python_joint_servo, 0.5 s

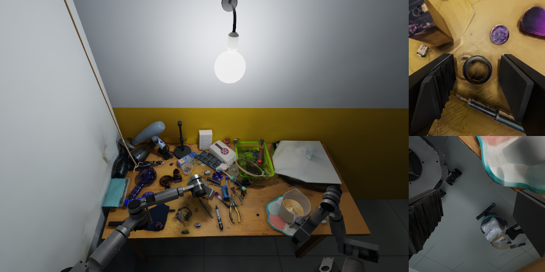R joints 130 -46 -70 -112 81 148 10, 281 -448 115, 0 1 -100, 66 -75 0, 72. L joints 3 97 -27 -45 -63 77 -40, 527 1 21, 25 -15 -96, -50 -87 1, 44. Camera -89 16 1133, 70 -1 -71, 1 -100 2
right.servo_j([2.270, -0.811, -1.225, -1.950, 1.420, 2.582, 0.175])
right.gripper.move(0.072)
left.servo_j([0.057, 1.688, -0.467, -0.788, -1.107, 1.347, -0.703])
left.gripper.move(0.044)

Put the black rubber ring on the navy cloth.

left.servo_j([0.051, 1.681, -0.437, -0.791, -1.131, 1.332, -0.709])
left.gripper.move(0.042)
